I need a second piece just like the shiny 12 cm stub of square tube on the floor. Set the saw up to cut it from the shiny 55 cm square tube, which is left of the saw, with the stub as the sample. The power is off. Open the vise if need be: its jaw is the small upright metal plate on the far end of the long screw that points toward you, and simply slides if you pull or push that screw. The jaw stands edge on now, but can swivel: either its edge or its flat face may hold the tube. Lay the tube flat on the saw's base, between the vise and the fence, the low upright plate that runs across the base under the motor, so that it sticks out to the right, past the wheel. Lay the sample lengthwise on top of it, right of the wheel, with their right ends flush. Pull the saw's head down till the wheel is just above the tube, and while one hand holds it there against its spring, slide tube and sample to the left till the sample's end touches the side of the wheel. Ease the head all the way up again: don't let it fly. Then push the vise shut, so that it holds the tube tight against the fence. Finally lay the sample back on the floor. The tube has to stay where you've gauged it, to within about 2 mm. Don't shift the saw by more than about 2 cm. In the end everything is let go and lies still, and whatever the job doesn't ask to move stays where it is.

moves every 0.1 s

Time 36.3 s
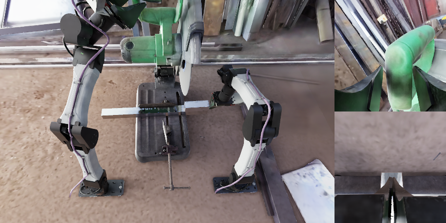C558 R562701380494600498506498400000 L481571397577449539559532426049

L503520463506503505490
L505522461507504505490
L505523461507504505490
L504524461508504506490
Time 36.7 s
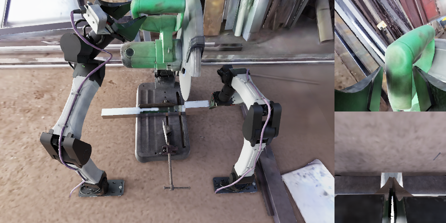C558 R562701380494600498506498400000 L482574386577446534559540430049

L504525462508504506490
L504527462508503506490
L505528461508503506490
L505529461508503506490
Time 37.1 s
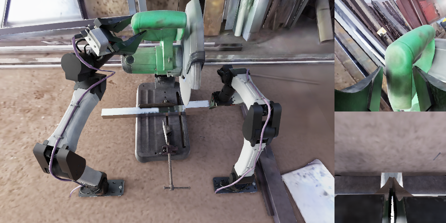C558 R562701380494600498506498400000 L483578375577443528559548435049

L505530463508503506490
L504531463508503506490
L504532464508503506490
L504533464509503506490
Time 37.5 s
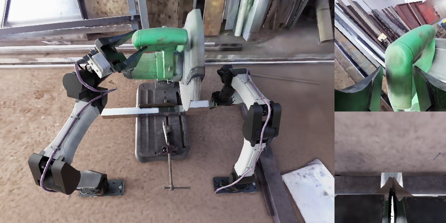C558 R562701380494600498506498400000 L483584365578441523559555440049

L504534464509503506490
L504536465509503506490
R499500500 L504537465509503507490
R498500499 L504538466509503507490
